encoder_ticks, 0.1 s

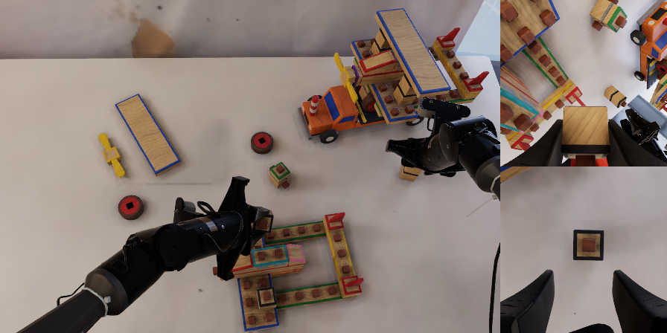R joints 7 105 -75 -8 46 24, 419 -293 111, 34 -10 -94, -28 -96 0, 45. L joints -36 79 -46 -48 19 -63, 274 32 169, 44 -60 -67, 75 -17 63, 31. Camera 10 47 845, 48 0 -88, -1 -100 0
2123,3242,1197,1962,2569,2324,45,1639,2951,1529,1501,2268,1332,31

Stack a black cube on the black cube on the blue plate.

2119,3240,1194,1962,2578,2327,47,1618,2936,1584,1439,2388,1095,0
